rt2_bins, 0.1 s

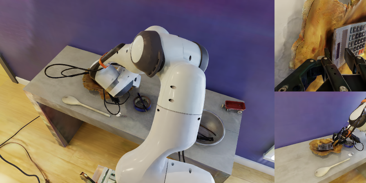R 502 401 64, 25 46 -85, 47 71 52, 33. Camera -188 -1 988, 59 22 -78, 35 -94 -1

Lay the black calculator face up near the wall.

0 128 129 127 128 128 128 159
